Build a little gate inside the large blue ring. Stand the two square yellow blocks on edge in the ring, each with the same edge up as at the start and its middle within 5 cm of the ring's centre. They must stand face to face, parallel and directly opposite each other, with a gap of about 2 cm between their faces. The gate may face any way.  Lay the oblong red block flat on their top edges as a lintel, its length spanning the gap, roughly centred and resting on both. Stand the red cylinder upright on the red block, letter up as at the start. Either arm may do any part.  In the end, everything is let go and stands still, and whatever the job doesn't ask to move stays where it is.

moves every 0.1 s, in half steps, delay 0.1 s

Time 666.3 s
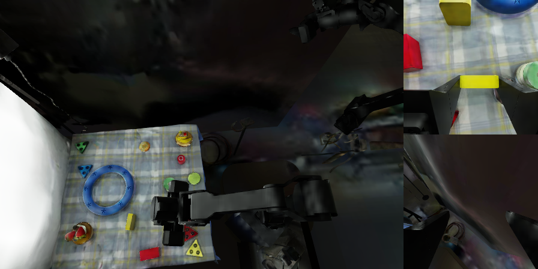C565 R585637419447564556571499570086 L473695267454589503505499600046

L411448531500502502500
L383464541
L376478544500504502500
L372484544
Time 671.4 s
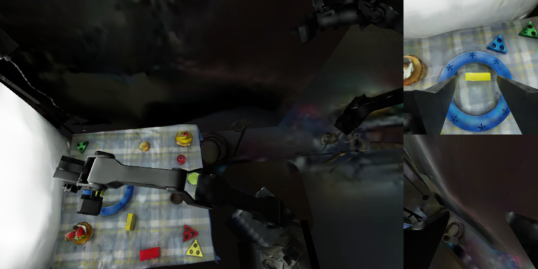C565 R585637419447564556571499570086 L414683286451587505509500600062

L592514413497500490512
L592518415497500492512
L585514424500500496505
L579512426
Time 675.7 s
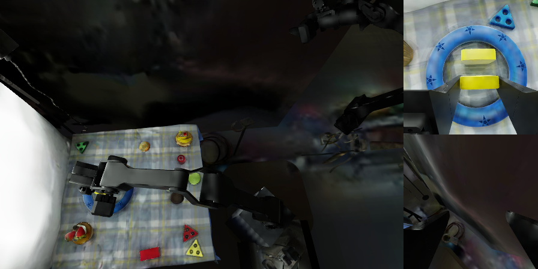C565 R585637419447564556571499570086 L421696287458591505512500599046

L498498502500502502490
hold
hold
L500498500500500500504
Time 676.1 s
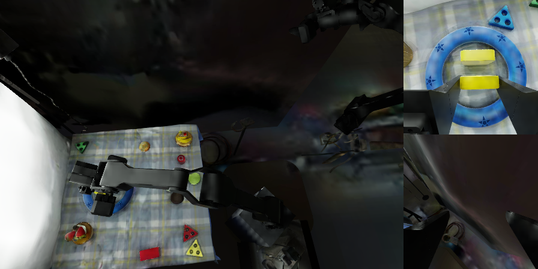C565 R585637419447564556571499570086 L421696287458591505512500599046

hold
hold
L500502500500500500490
hold
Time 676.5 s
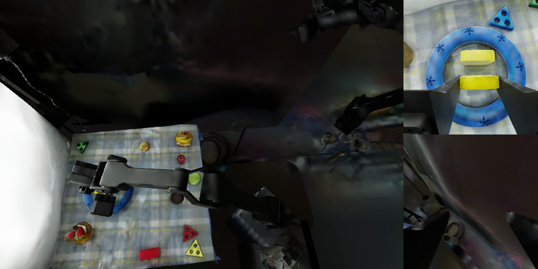C565 R585637419447564556571499570086 L421695287458591505512500599046

L500504500500500500504
L500506500
L500508500
L500508500500498500490
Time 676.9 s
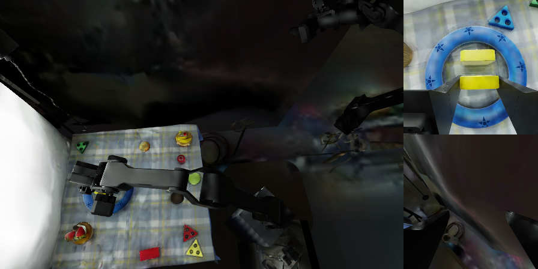C565 R585637419447564556571499570086 L421696287458590505512500599046

L500510500
L502508500500498498504
L500508500
L500508500
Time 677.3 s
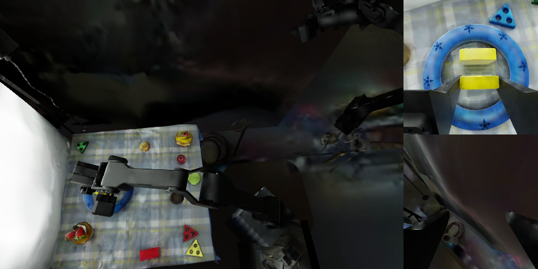C565 R585637419447564556571499570086 L421697287458591505512500599046

L500506500502500500490
L500508500
L500510500
L500500500500500500504
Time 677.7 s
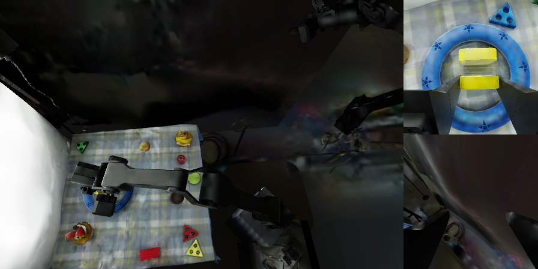C565 R585637419447564556571499570086 L420698287457590506512500599046

L500500500
hold
L500502498500500500490
hold
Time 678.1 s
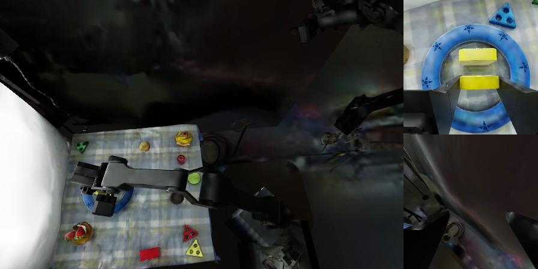C565 R585637419447564556571499570086 L420698287457590506512500599046

L500504500500500500519
L500502500500500500519
L500502500500500500514
hold
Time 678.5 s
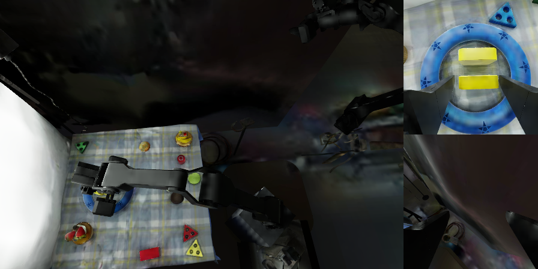C565 R585637419447564556571499570086 L420698287458590506512499599066

hold
hold
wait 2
L502478500
L502454500
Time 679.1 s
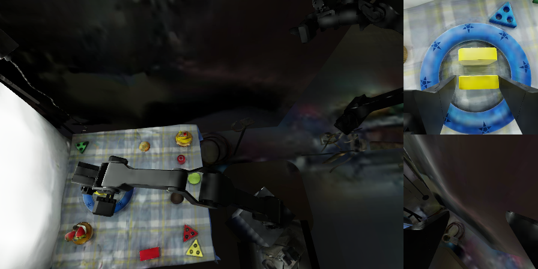C565 R585637419447564556571499570086 L420698287458590506512499599063

L507422493500494500500
L513402487500490502500
L541436450500486502500
L566480415500484502500
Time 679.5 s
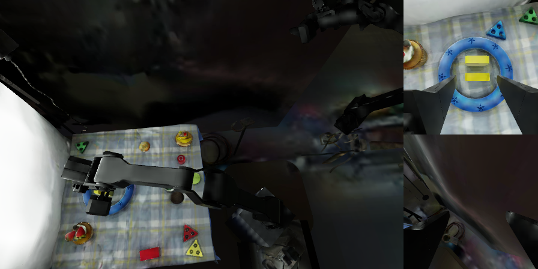C565 R585637419447564556571499570086 L422683285457590504508499600063

L579512398500484498491
L579516400500484498491
L577510402500484502500
L579514402500484502505
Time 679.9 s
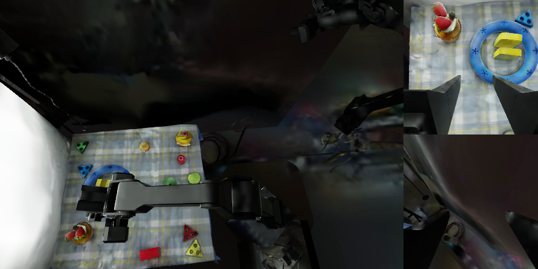C565 R585637419447564556571499570086 L437683266456590499496500600052

L579514400500484502500
L579514402500484500500
L574514409500484500500
L568514415500486500500
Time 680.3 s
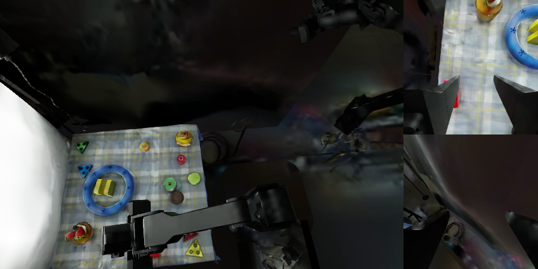C565 R585637419447564556571499570086 L453685246456590494485499599052

L543524444500490502500
L523534470498492500500
L507524493
L502508498
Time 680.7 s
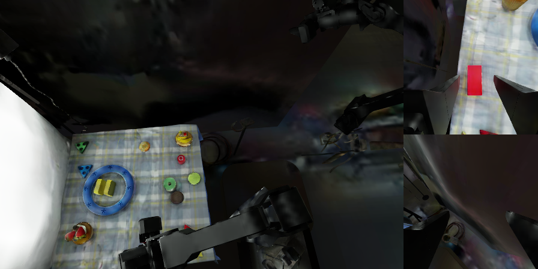C565 R585637419447564556571499570086 L461689236456589491479499598052

hold
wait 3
L500518498
L498534496500502500500
L500550498
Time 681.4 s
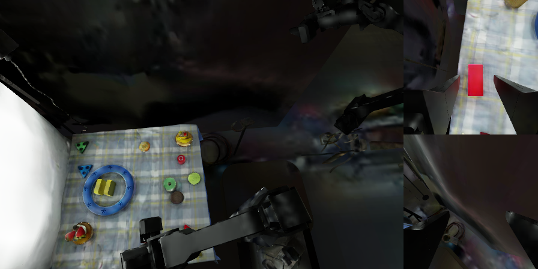C565 R585637419447564556571499570086 L461692236456589490478500598052

L500554500
L500544502
L498532500
L500516500502500500466
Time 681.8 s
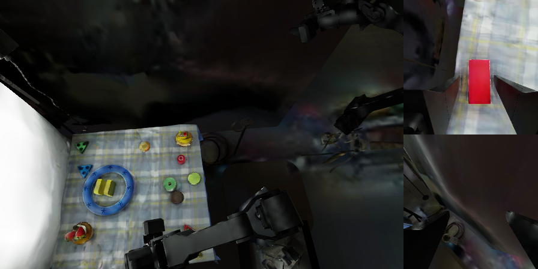C565 R585637419447564556571499570086 L461701236456589490479500598052

L500506502502500500466
L500502502500500500480
L500500500500500500494
L500500500500500500494
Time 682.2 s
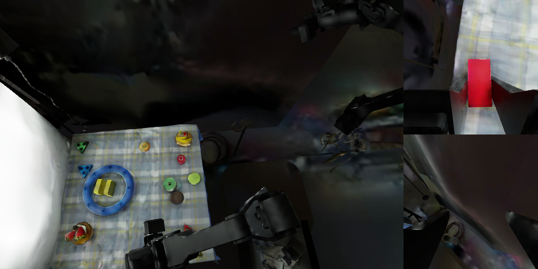C565 R585637419447564556571499570086 L461702236456589491479499598026

L500500500500500500494
L500500500500500500504
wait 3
L498476504
L497452508
L468438539500508502500
L442440568500514502500
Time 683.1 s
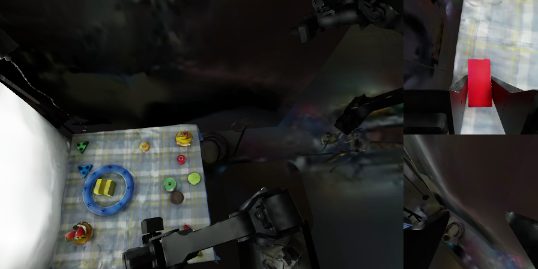C565 R585637419447564556571499570086 L459696238456589492480499598026

L421454594500518502500
L417470598500518500490
L413478603500518500504
L413478603500518500500
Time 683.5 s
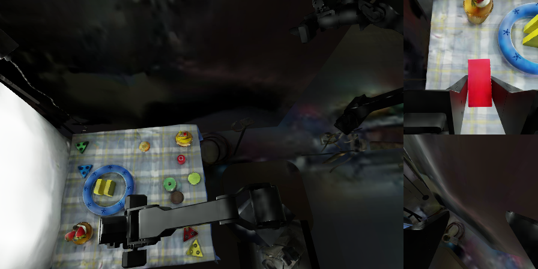C565 R585637419447564556571499570086 L444688256454589497492499600026

L413476603500516500500
L413476603500518500500
L417480596500516500500
L422484590500516502500
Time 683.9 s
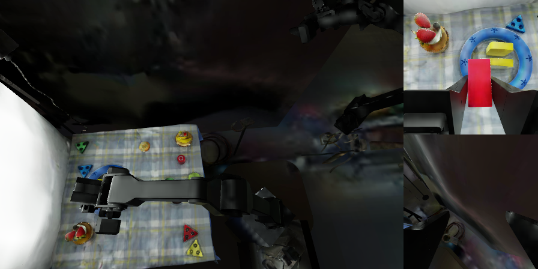C565 R585637419447564556571499570086 L426685276455589503504499600026

L446500561500510502490
L467516537
L487516513500500498504
L496506502
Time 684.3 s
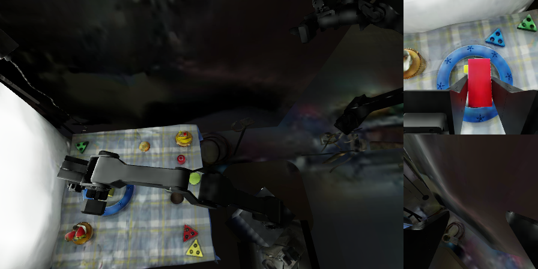C565 R585637419447564556571499570086 L417686287455589505510499599026

hold
hold
hold
hold
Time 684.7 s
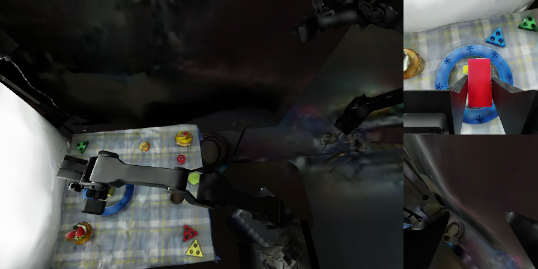C565 R585637419447564556571499570086 L416686287455589505510499600026

hold
L500504502
L500508502
L500510500
L498510500
L500508500
L500508500
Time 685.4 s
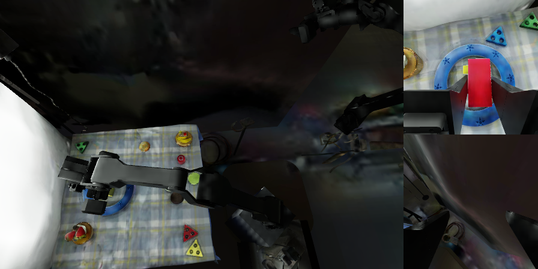C565 R585637419447564556571499570086 L416688288455589505510499600026

L500510500
L500506500
L500506500
L500506500
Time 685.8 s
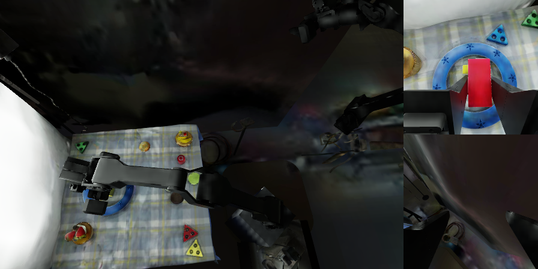C565 R585637419447564556571499570086 L416689288455589505510499600026

L502506500
L500500500
L500500500500500500490
hold
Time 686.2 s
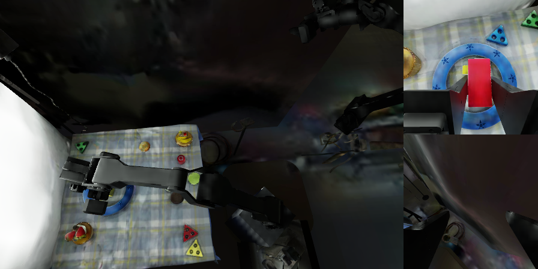C565 R585637419447564556571499570086 L416689288455589505510499600026

L502502500500500500504
hold
hold
L500502500500500500519
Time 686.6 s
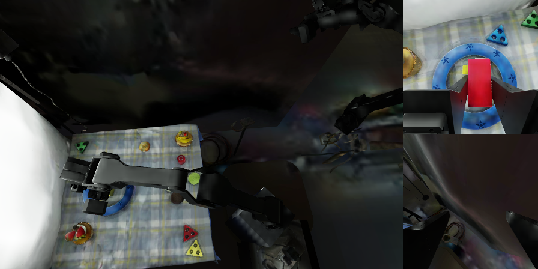C565 R585637419447564556571499570086 L416689288455589505510499600026

L500502500500500500518
L500502500500500500512
hold
hold
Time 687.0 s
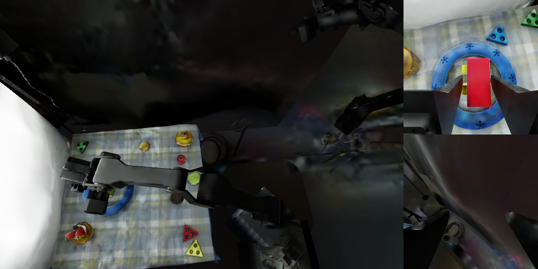C565 R585637419447564556571499570086 L416690288455589505510499599042

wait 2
L500476500
L502454500
L523436510500504500500
L546432518500508502500
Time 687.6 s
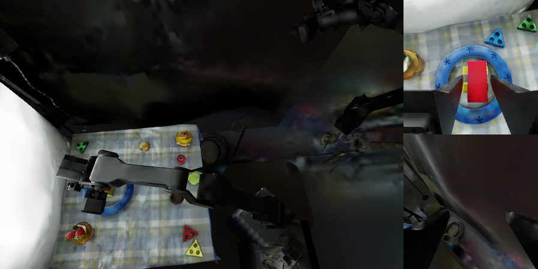C565 R585637419447564556571499570086 L417684288455589505510499599042

L581470532500512502500
L605508544500514504500
L615528551500514502512
L615528549500512502512
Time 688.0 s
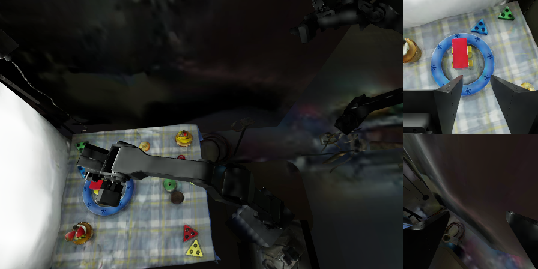C565 R585637419447564556571499570086 L433680294454588509518499598046

L613522549500512504505
L613526547500512504500
L613524547502514502500
L613524547502514502500
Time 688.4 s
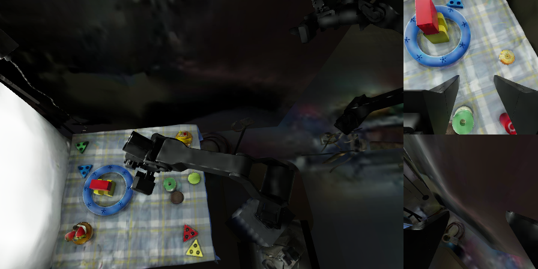C565 R585637419447564556571499570086 L457684304453587514527500596053

L607524544500512502500
L598520541500510504500
L571518529502508504500
L548520519502506502500
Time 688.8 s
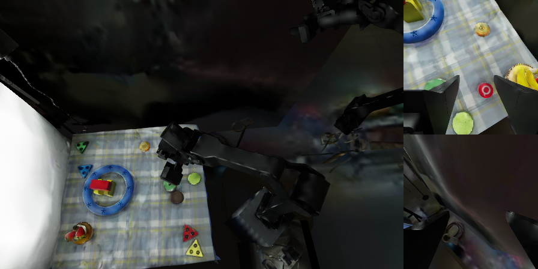C565 R585637419447564556571499570086 L477688313453586518535500594053

L521510508
L506502503
hold
hold
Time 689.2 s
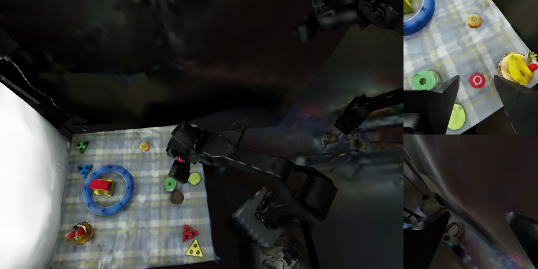C565 R585637419447564556571499570086 L482690314453586520537499593053

hold
L498516502
L499532506
L501548506
L500552502
L500544500
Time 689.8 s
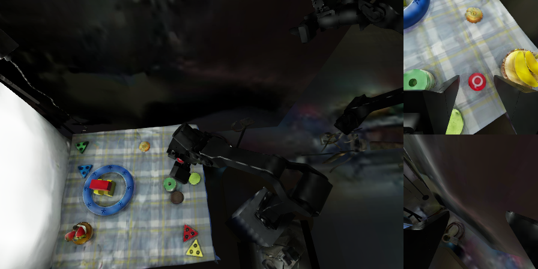C565 R585637419447564556571499570086 L481696315452586520537499593053

L500532500
L500514500498500500466
L502506500498500498466
L500502500500500500479
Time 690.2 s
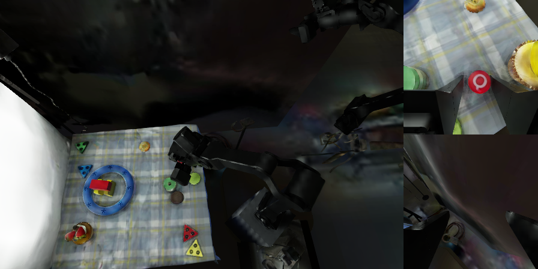C565 R585637419447564556571499570086 L481701315452586519537500593033

L500500500500500500494
L502502498500500500494
L500500500500500500494
L500502500500500498504
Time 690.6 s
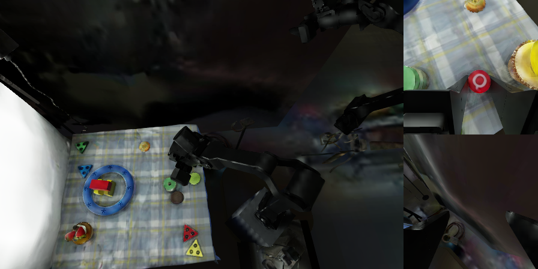C565 R585637419447564556571499570086 L481701315452586519537500593026

hold
hold
hold
hold
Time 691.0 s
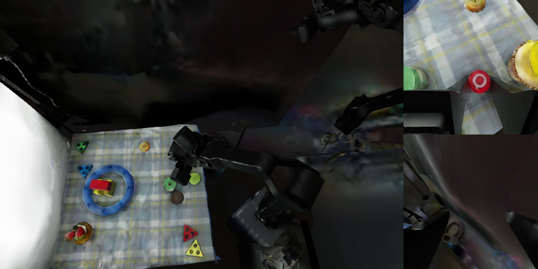C565 R585637419447564556571499570086 L481701315452586519537500593026

L500478498
L500454498
L469438487500498502500
L439434474
L410444460
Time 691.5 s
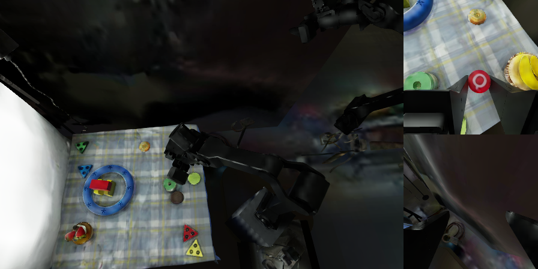C565 R585637419447564556571499570086 L477693313452586518536500593026

L395460454498498500500
L387468451
L387466451500496502500
L389464450
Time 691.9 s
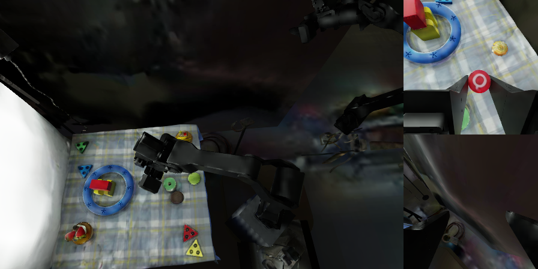C565 R585637419447564556571499570086 L456685304452586517534500594026

L389466450500498500500
L389466450498496500500
L387464451
L395468454
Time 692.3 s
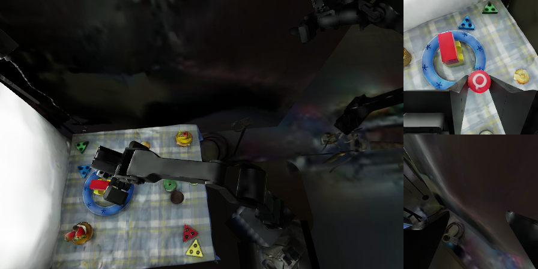C565 R585637419447564556571499570086 L434679295452586516532500595026

L406472459500498500500
L437496472
L462516486
L485518495
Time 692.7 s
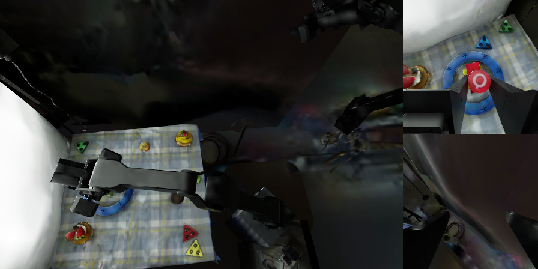C565 R585637419447564556571499570086 L418677288452586516530500595026

L496504498
hold
hold
hold
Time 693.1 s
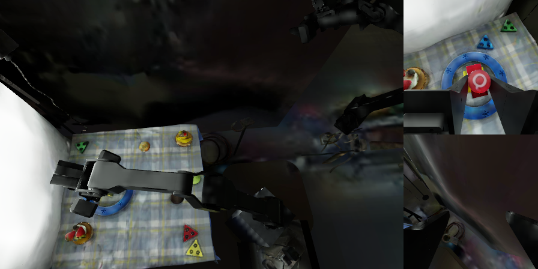C565 R585637419447564556571499570086 L416678287452586516530499595026

hold
L500504500
L498506500
L500508500
L500508500
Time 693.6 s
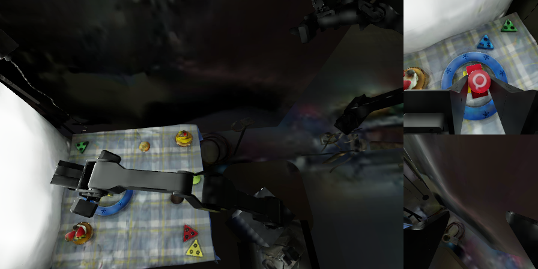C565 R585637419447564556571499570086 L416679287452586516530499595026

L500510500
L500506500
L500508500
L500510500
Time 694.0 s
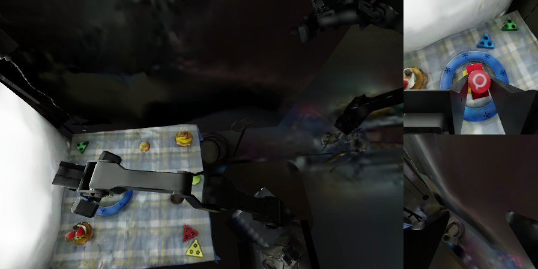C565 R585637419447564556571499570086 L416681287452586516530499595026

L500506500
L500508502
L500510500
L500510502
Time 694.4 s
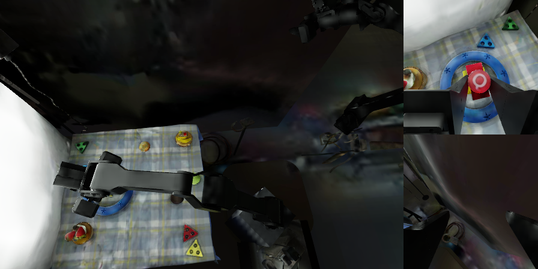C565 R585637419447564556571499570086 L416681288451586516530500595026

L500500500
L500500500500500500500
hold
L500504500
